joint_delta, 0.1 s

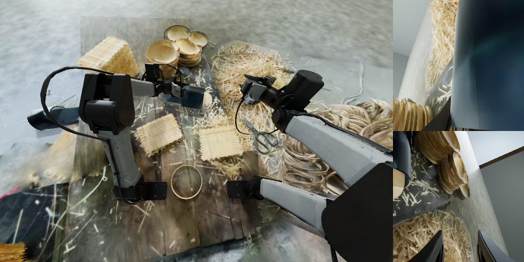R joints -12 81 40 23 -45 -77, 403 -192 282, 80 55 -21, 40 -25 88, 34. L joints -4 134 84 11 59 95, 521 49 135, 34 -88 -32, -56 9 -82, 9. Camera 57 7 631, 36 -1 -93, -1 -100 1

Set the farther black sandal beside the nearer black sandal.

R500500500500500500501 L500494496493500500491
